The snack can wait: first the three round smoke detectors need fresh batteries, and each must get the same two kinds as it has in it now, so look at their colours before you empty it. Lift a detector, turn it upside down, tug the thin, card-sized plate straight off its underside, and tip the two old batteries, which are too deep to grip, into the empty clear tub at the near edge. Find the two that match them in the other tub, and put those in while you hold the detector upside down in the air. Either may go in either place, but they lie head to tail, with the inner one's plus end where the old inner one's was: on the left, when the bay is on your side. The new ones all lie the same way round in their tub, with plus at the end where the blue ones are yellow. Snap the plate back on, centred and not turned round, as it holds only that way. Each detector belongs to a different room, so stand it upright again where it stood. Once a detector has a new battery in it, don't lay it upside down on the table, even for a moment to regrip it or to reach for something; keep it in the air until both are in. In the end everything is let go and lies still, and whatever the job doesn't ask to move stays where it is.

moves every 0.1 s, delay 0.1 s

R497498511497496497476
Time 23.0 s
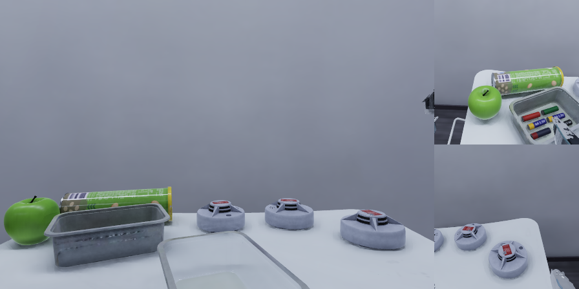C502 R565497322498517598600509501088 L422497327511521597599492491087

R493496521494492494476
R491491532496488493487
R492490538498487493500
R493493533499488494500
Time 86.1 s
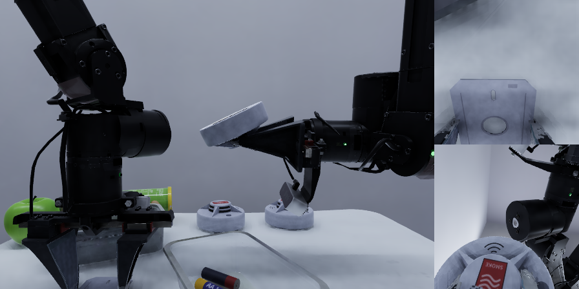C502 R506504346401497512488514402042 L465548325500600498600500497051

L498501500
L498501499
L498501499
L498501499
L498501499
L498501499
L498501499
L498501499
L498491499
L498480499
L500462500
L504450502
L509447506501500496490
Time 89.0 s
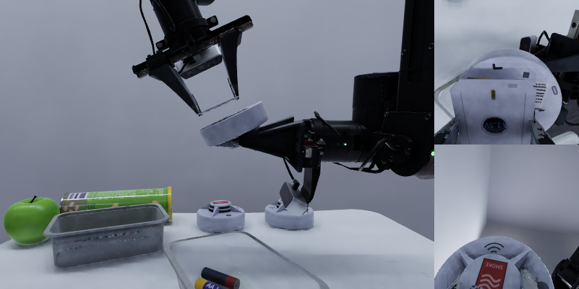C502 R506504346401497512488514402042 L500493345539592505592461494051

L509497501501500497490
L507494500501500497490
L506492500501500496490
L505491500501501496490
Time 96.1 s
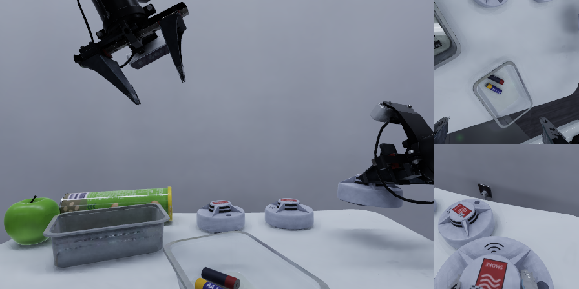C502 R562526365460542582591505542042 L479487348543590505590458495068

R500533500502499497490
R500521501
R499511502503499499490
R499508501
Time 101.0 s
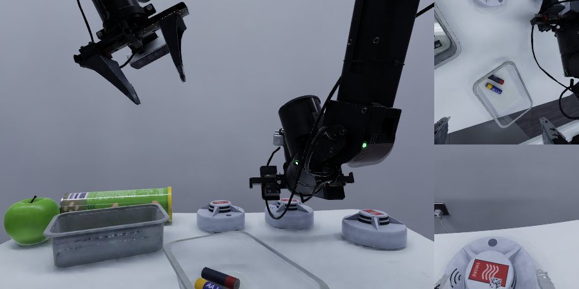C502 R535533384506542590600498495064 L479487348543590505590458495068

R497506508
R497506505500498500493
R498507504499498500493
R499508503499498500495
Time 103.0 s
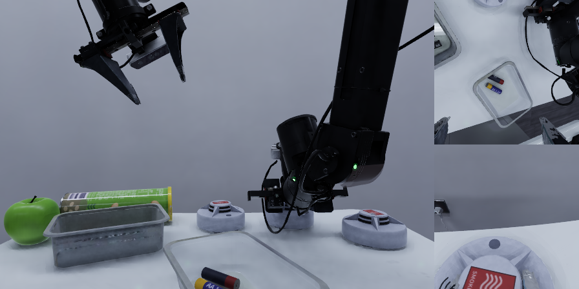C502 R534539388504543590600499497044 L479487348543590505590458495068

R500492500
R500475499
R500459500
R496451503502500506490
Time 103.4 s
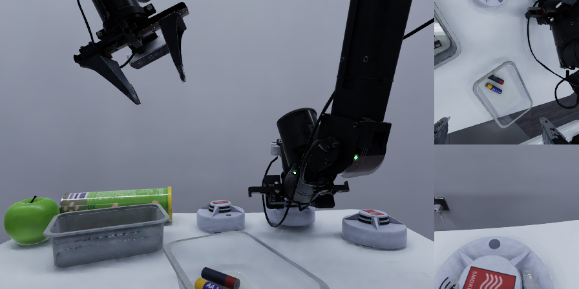C502 R534535387504544590600498497044 L479487348543590505590458495068

R494456501502500511490
R486473500500500527490
R479484500500499540490
R475491498498498547490
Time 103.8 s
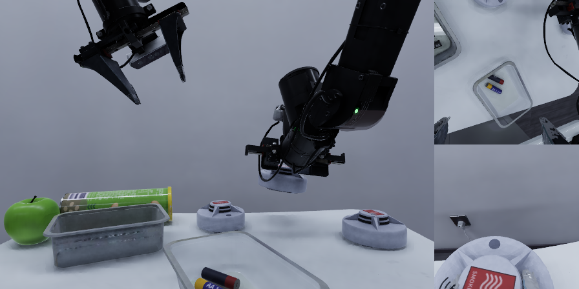C502 R531522388494543590598519497044 L479487348543590505590458495068

R473487497498498550490
R473484496496497549490 L501500500504507501500
R475485494493495547490 L502499500508515501500
R477483490490494547490 L503498499514526503500
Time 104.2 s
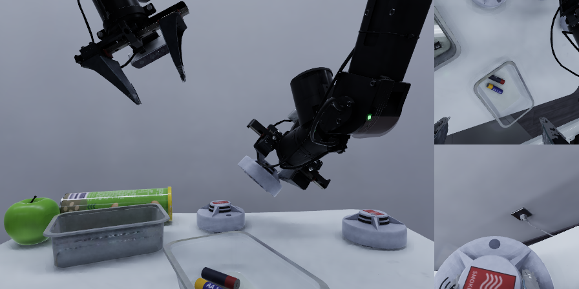C502 R521520386467536587570571497044 L479487348543590504590458489068

R476482486487492548490 L503497500519534504500
R477481483484490547490 L504496500522539505500
R477480479481488546490 L503496501523540506500
R480479476478486543490 L503496501523542507500
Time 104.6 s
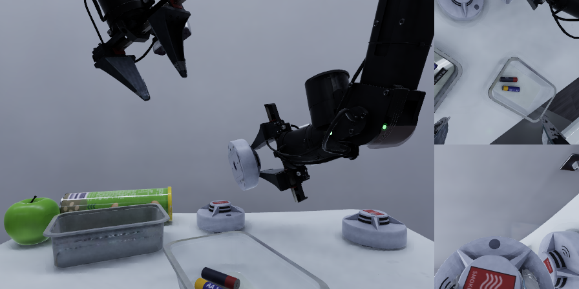C502 R514516381442525578521597485044 L480486346542591506577468445068

R482479473476484541490 L503496502524543507500
R485481470474483537490 L503497501523542507500
R488482468472482533490 L503498501522541507500
R490483464469480529490 L506497500521538507500
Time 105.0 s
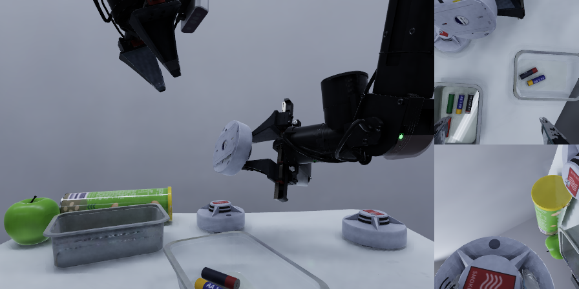C502 R508510371420511559479587455044 L481485346540591508537492407068

R492485460467478527490 L508497500520536507500
R495488456464476523490 L521500497514525504500
R498489454462474519490 L532503495509515503500
R501492461467477513490 L538509495504507502500
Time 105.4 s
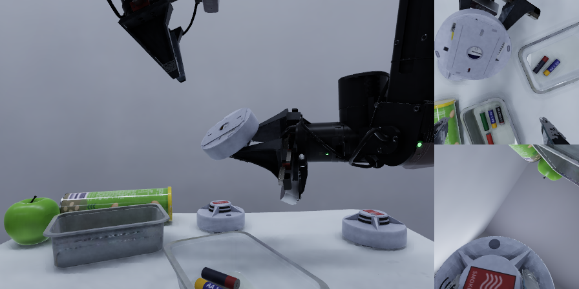C502 R505506356405502532473550418044 L487484345539591511498513401068

R502495468473481508490 L536514497
R501497482484490504490 L523515501
R501498492493496502490 L512514503
L504509505
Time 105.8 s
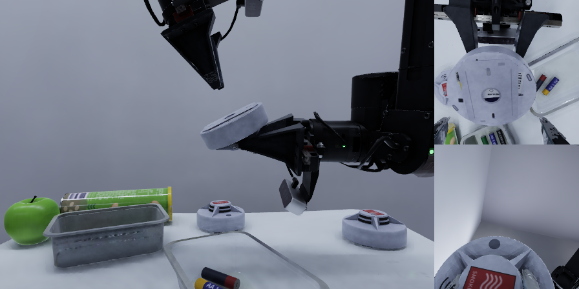C502 R505504346401498512488523403044 L499487342539591511492515401068

L501507504
L500505503
L500504502
L499505502
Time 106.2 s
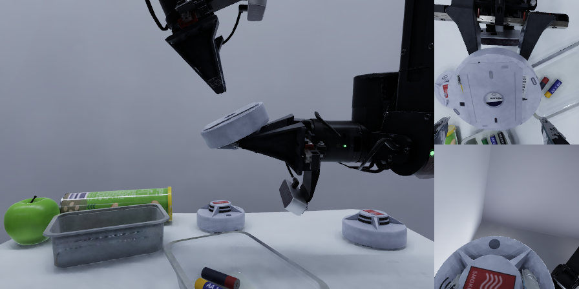C502 R506504346401498512488521403044 L499488343539591512493516401068

L499505502
L500503502
hold
hold
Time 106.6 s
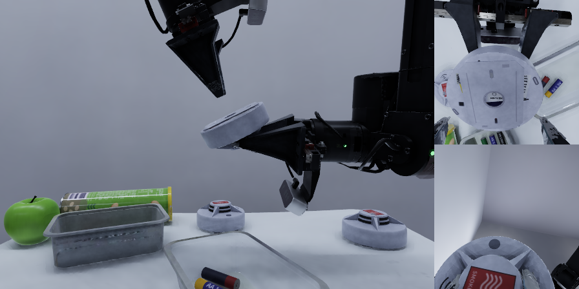C502 R506504346401498512488521403044 L499490343538592512493515401068

hold
hold
L502504502500499498500
L504509503
L505511502499499497500
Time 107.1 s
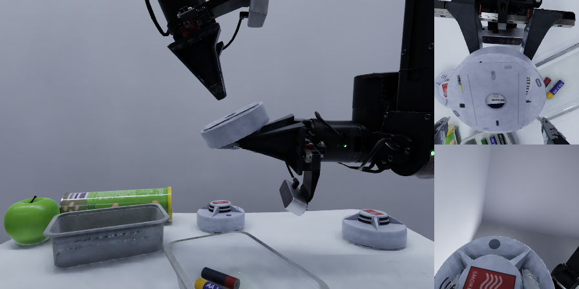C502 R506504346401498512488521403044 L500490344538592512494516401068

L506510502499499497500
L506509501498499497500
L506507500499499497500
L505507499
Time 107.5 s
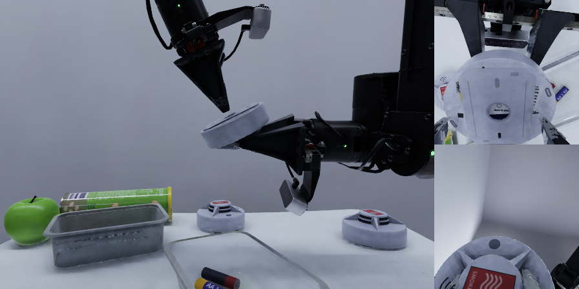C502 R506504346401497512488521403044 L501494345540591513497516401068

L505506499
L506505499
L505506498
L504506498
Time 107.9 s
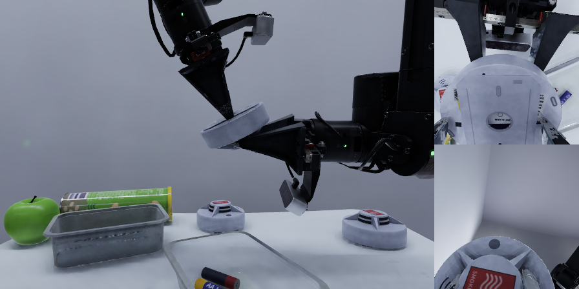C502 R506504346401497512488521403044 L502496346541590514498516401068

L503504498
L502503498
L502503498
L502503498
L502503498
L502503498
L502502498
L502502498
L502502498
L502501498
L502501499
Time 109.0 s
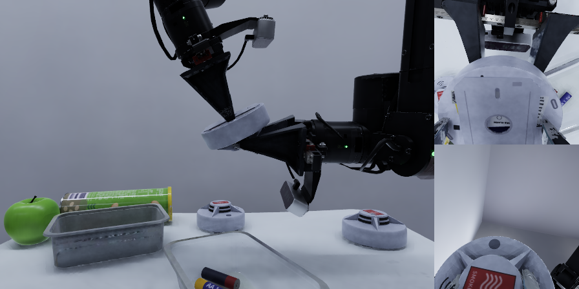C502 R506505346401498512488520403044 L503497346541590513498516401068

L501501499
R499499501
R499499501
R499498501
R499498501
hold
L501500499499501499460
L501500499499501499460
L501499501500500500460
L501499500500500500460
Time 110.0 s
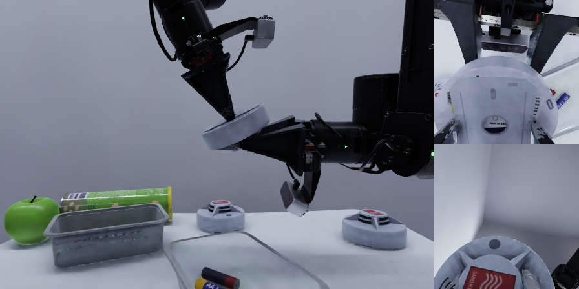C502 R506505346401498512488520403044 L503498345542590512497514401051

L500499500500500500460
L500499500500500500460
L499497500
L498495499
L495489498
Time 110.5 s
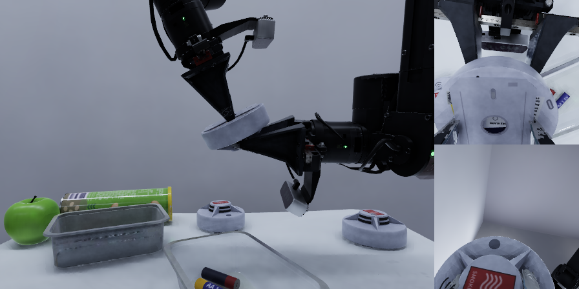C502 R506505346401498512488520403044 L503497345542590512497514401051

L492482497
L481477498
R502503500 L470473499
R504506501 L453478503501501501490
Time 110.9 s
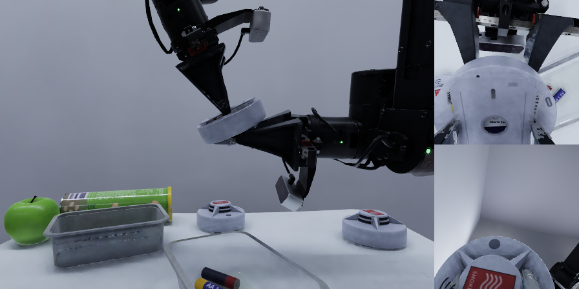C502 R504502346401496510489524403044 L501494344543590510496512401051

R506510502495502499490 L437485509503500504490
R503506501497501499490 L447511503503505510490
R499503500 L464530493502511515490
R499501500 L473543486501516519490
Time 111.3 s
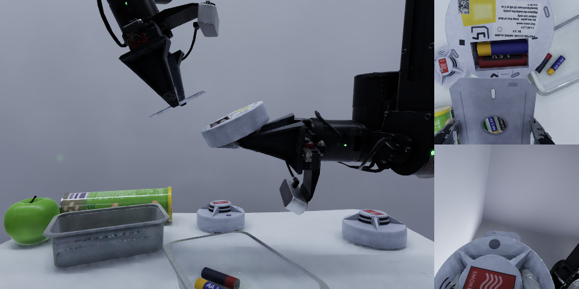C502 R506504346401497512488521403044 L485492346541591510495513401051

L473547486502518521490
L470551482502520524490
L467550480501523524490
L469548484501520521490
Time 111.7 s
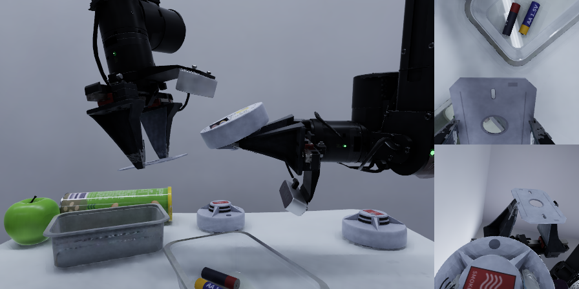C502 R506504346401498512488521403044 L475515337516599499465505407051

L473546488501516517490
L482549496502509510490
L489553502502504505490
L493542507503501503490
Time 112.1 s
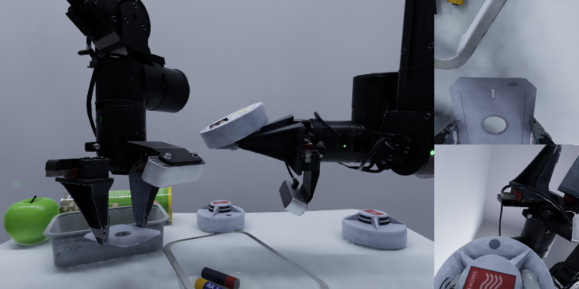C502 R505504346401498512488521403044 L468536331500600496448496415051

L494529508504500502490
L494514508503500502490
L493507506502500503490
L492500505502500503490
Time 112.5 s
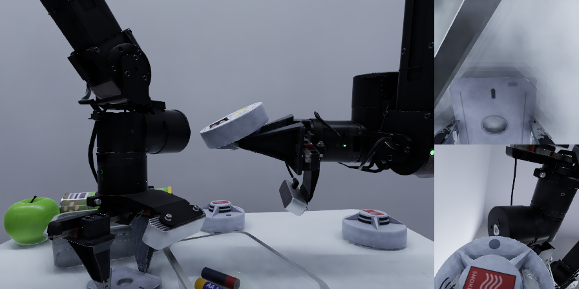C502 R505504346401498512488521403044 L469548331500600497447498415051

L492498505502500503490
L492498504501500503490
L492498504501500503490
L492498504501500503518
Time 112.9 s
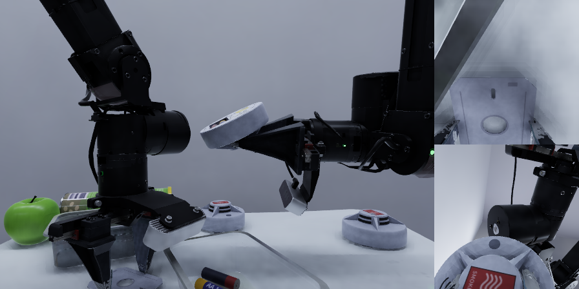C502 R505504346401498512488521403044 L469548331500600497447498415051

L492498504501500503518
L493498503501499503515
L494498502501499503500
L495498501
